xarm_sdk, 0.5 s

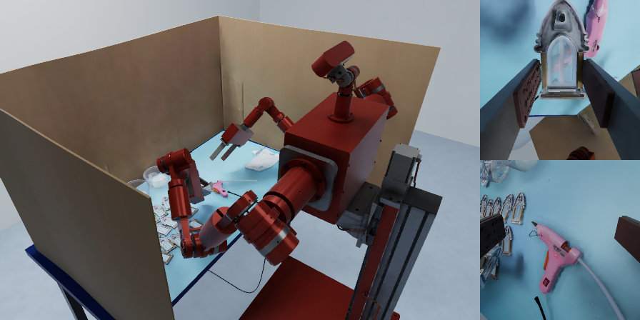R 528 -115 114, 41 53 -74, 11 -84 -53, 94. L 452 57 93, 4 -65 -76, 71 -51 48, 35. Camera -256 804 924, 49 -67 -56, -81 -59 0
right.set_servo_cartesian([528.4, -114.8, 114.0, -144.5, -23.9, -8.3])
right.set_gripper_position(850)
left.set_servo_cartesian([452.5, 57.3, 92.7, 147.6, 26.3, 38.7])
left.set_gripper_position(313)

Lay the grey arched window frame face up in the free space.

right.set_servo_cartesian([530.9, -90.9, 128.9, -128.0, -26.5, -9.7])
left.set_servo_cartesian([475.1, 38.3, 116.3, 133.1, 41.6, 35.9])
left.set_gripper_position(211)
